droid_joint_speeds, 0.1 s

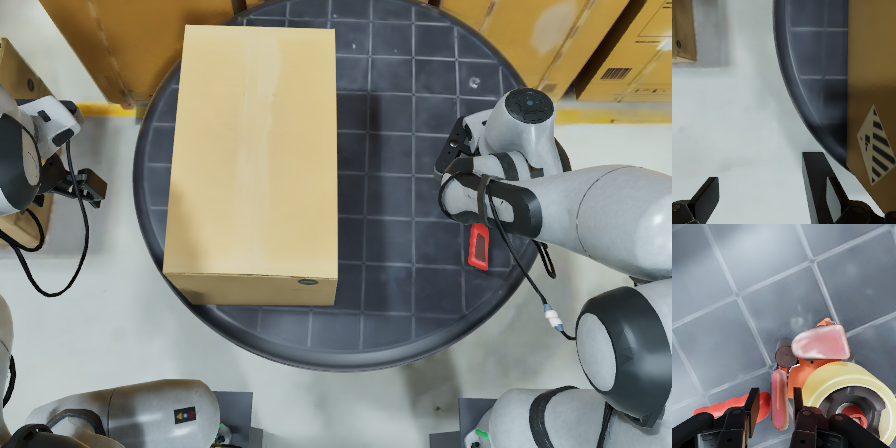R joints -11 1 20 -147 -1 147 -55, 447 -238 95, 1 0 -100, 91 -42 1, 32. L joints 11 -30 12 -147 7 116 18, 346 467 272, 0 0 -100, 0 -100 0, 89. Camera -15 32 1179, 35 0 -94, 3 -100 1

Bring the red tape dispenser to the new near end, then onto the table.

[0.00, 0.25, -0.03, -0.01, -0.18, 0.24, 0.12, 0.64, 0.00, -0.01, 0.00, 0.01, 0.01, -0.05, 0.01, 0.01]
